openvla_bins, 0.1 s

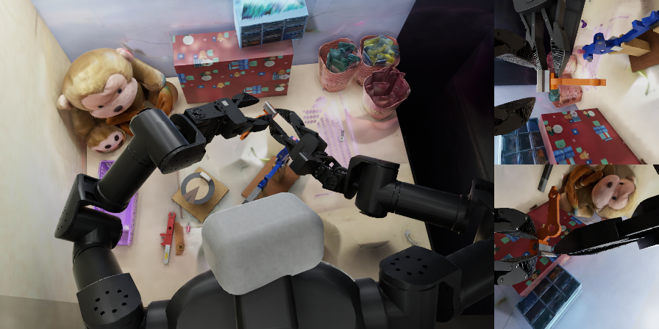R 76 -131 1105, -58 -69 44, 56 -73 -39, 25. L 41 -144 1064, 64 -26 73, -61 -75 26, 49. Camera 1266, -2 -35 -93

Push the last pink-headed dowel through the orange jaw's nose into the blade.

128 128 128 128 128 128 0 127 132 127 130 132 116 80
